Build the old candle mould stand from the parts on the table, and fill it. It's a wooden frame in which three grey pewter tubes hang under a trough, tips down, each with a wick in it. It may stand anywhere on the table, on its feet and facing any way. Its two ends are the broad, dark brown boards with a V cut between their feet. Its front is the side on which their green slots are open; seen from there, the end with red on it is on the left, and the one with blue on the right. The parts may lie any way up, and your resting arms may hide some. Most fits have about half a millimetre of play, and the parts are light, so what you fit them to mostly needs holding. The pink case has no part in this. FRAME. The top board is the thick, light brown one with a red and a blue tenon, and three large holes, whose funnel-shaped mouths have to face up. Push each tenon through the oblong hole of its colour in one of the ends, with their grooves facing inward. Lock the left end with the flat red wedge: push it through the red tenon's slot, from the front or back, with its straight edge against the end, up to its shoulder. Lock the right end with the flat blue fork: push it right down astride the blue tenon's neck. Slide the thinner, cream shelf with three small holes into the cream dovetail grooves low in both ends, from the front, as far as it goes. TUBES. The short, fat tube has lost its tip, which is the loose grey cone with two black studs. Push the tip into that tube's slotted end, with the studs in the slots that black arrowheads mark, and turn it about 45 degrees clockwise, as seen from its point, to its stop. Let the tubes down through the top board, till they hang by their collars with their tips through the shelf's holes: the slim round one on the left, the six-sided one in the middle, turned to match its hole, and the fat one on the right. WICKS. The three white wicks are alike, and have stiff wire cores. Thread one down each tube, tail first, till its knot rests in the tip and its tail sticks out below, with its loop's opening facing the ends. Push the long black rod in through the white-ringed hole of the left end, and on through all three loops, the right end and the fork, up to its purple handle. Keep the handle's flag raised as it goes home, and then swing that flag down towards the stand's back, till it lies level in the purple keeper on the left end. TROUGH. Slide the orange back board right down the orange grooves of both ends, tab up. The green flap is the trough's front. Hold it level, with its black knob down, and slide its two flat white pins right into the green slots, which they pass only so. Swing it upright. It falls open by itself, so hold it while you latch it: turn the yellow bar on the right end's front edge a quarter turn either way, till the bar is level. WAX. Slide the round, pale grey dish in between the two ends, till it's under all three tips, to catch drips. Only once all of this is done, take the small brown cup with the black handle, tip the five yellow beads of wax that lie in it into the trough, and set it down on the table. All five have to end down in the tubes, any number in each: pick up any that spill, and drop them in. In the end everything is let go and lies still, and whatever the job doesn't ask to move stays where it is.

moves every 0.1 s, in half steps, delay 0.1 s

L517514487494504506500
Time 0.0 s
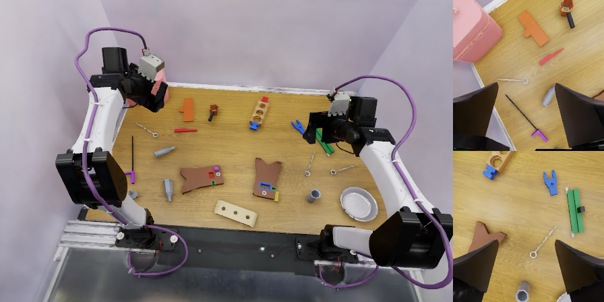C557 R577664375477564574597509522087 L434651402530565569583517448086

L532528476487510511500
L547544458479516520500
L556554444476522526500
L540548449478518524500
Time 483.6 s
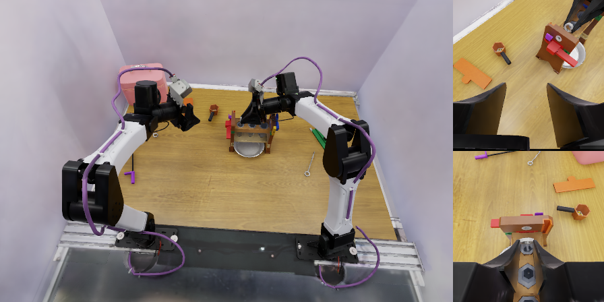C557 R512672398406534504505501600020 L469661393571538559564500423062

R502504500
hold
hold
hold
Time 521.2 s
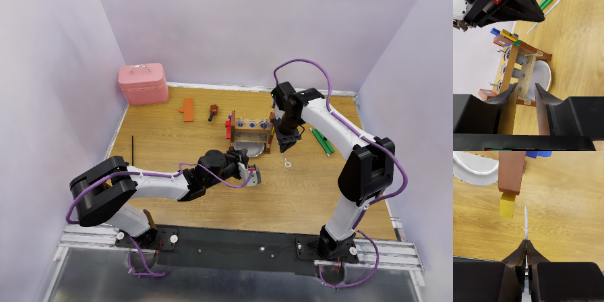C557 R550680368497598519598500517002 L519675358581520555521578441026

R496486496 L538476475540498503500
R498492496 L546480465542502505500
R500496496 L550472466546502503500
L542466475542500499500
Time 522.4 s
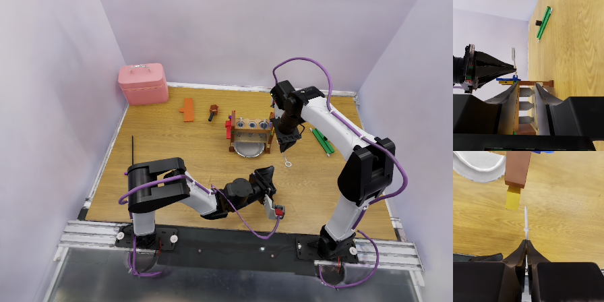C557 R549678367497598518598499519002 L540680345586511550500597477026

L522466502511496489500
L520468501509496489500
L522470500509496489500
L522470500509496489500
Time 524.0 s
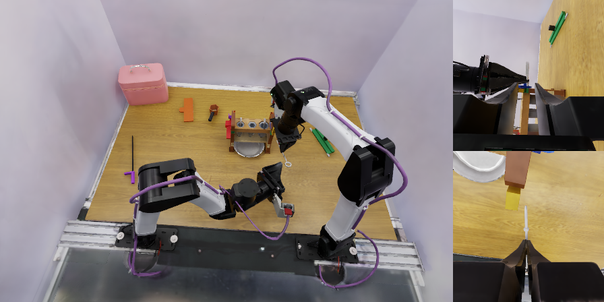C557 R549678367497598518598499519002 L546675345585503552506599485026

L500506500
L500506498
L500506498
L500506500
L500504500
L500504500
hold
L500504498
L500504500
L500504500
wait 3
L511504507
L521504514502500500500
L529502518
L533500518
L523494516
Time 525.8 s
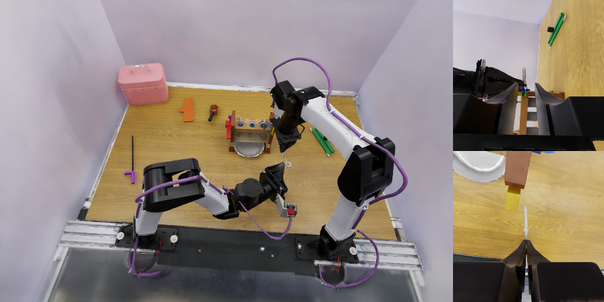C557 R549678367497598518598499519002 L549677346585504552505599485026

L519492519
L515494517
L517498517
L517500517
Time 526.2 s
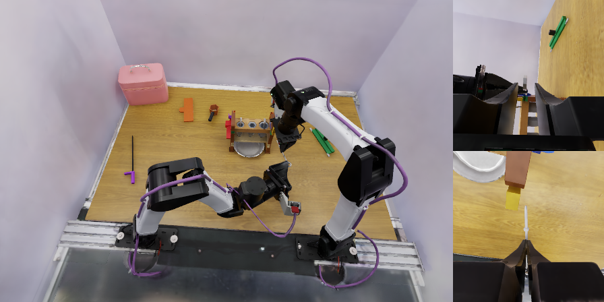C557 R549678367497598518598499519002 L552676347585503552506599485026

L515498517
L513498517
L509496515
L507498512
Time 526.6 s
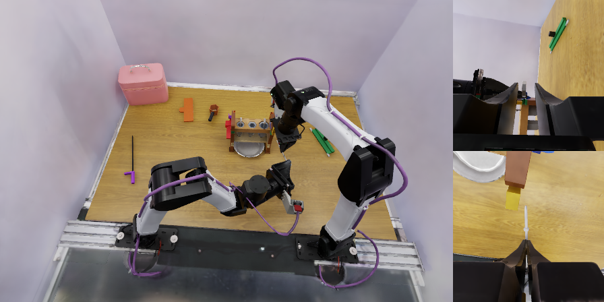C557 R549678367497598518598499519002 L554676349585503552506599485026

L503498510
L503498510
L503496510
L503496510
L501496508
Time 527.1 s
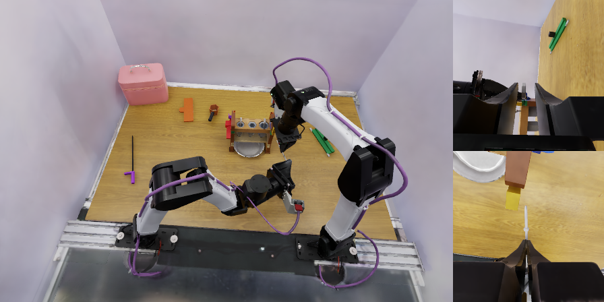C557 R549678367497598518598499519002 L554676349585503552506599485026

L500498504500498500475
L500500500500500502475
L500500500500500500485
hold
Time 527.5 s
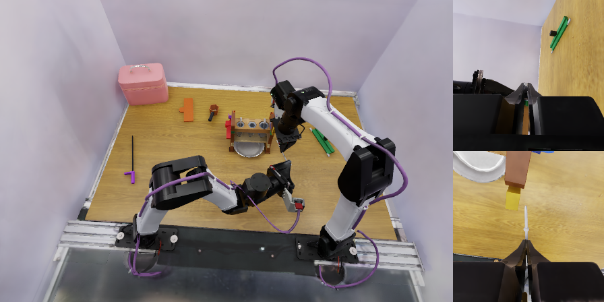C557 R549678367497598518598499519002 L554676350585503552506599485004

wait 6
R498500500498500500516
R498500500498500500516
R500500500500500500514
hold
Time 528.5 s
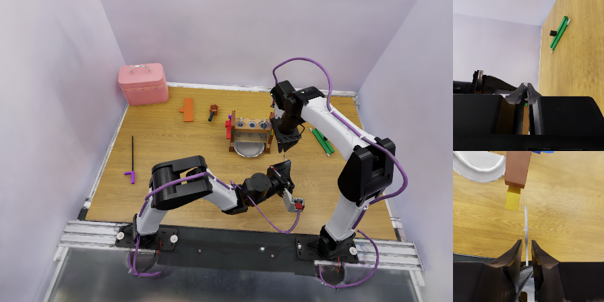C557 R549678367497598518598499519017 L554676350585503552506599486004

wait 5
R500486498
R500474496
R502460494
R499450492
R501448488
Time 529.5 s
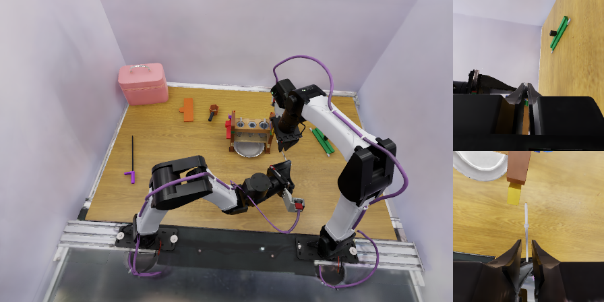C557 R549676367497598519598499519017 L554676350585503552506599486004

R503450484
R512462493502496504500
R518474503509494507500
R527482516519486513500
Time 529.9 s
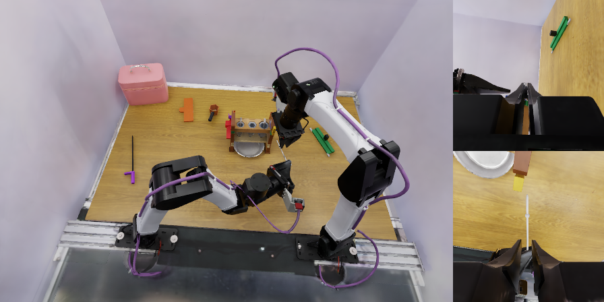C557 R549670366496598520598500520017 L554676350585503552506599486004

R534486528529480518500
R537488541538476521500 L488498499496498506497
R532486552544472525500 L474496498491496513497
R526484560548470525513 L448494496484494523497
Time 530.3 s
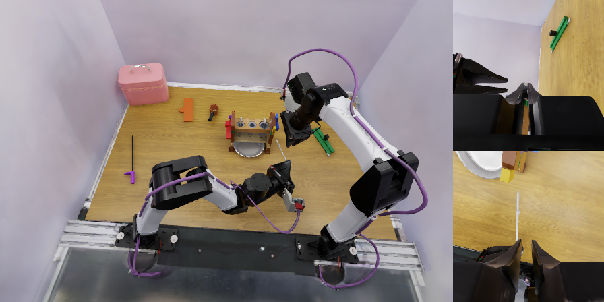C557 R554668367487595529596505527017 L554677350585504552504599485004

R523484563550468524513 L423484494478492528497
R523482564552466524509 L412472498474488528497
R521480567554466526500 L410478507472482528497
R519478563552468524500 L436482529472476524497
